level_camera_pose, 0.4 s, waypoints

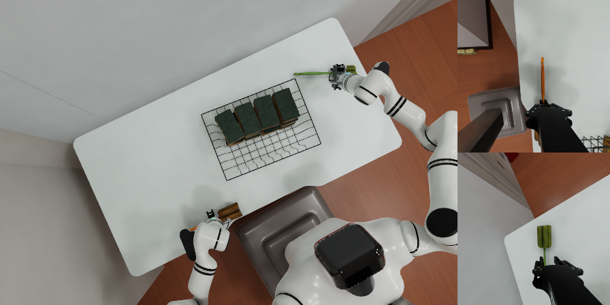R 382 1144 380, -1 91 42, 3 42 -90, 35. L -56 1179 -148, -5 100 2, -39 -3 92, 4. Camera 1225, 0 100 8, 100 0 0
R595786345499591542503542410035 L486795213495600502461497592004

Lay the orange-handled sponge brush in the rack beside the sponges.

R596786345499591542503542409034 L483786225486599506506495600000
